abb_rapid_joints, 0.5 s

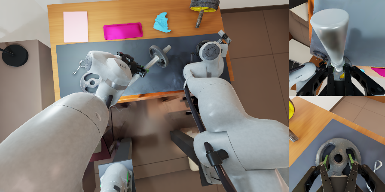R joints 48 63 -50 -108 25 168 54, 701 -392 13, 36 -52 -77, -81 -58 2, 67. L joints 5 32 -20 -114 -57 144 -93, 601 56 74, 7 -66 -75, 77 51 -38, 28. Camera 396 136 737, 7 -8 -99, -14 -99 7
T_ROB_R: MoveAbsJ [48.2,63.1,-50.0,-108.2,25.2,167.7,54.0], vmax, fine, tool0;
T_ROB_R: g_MoveTo 66.9;
T_ROB_L: MoveAbsJ [5.0,32.2,-19.8,-113.9,-56.8,144.4,-93.2], vmax, fine, tool0;
T_ROB_L: g_MoveTo 28.2;

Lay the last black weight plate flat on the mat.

T_ROB_R: MoveAbsJ [49.7,52.5,-51.7,-111.0,23.3,163.2,50.0], vmax, fine, tool0;
T_ROB_R: g_MoveTo 82.9;
T_ROB_L: g_MoveTo 0.5;
